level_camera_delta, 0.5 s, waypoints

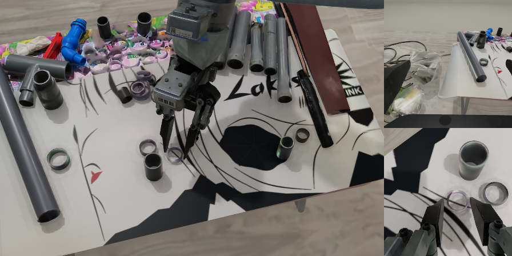R -24 688 339, -19 84 -51, -92 3 39, 32. L -247 489 64, -29 30 91, 95 -2 31, 101. Camera 705, 0 88 48, 100 0 0

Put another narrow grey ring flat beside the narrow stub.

R499478512512502498499
